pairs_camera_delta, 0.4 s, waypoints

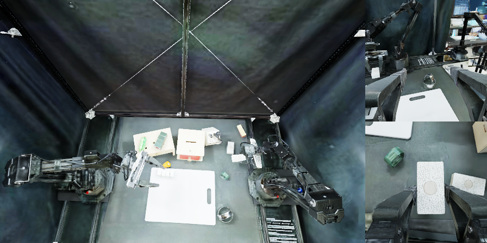R 310 199 1063, -64 37 67, -7 -90 43, 35. L -91 221 788, 95 26 -16, -30 82 -48, 61. Camera 1128, 2 -45 -89

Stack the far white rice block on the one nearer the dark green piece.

R: position x=+16 y=-4 z=+14 rotation rx=-1.1 ry=-0.3 rz=+0.7 grip=-12 | L: rotation rx=+0.0 ry=+0.1 rz=+0.0
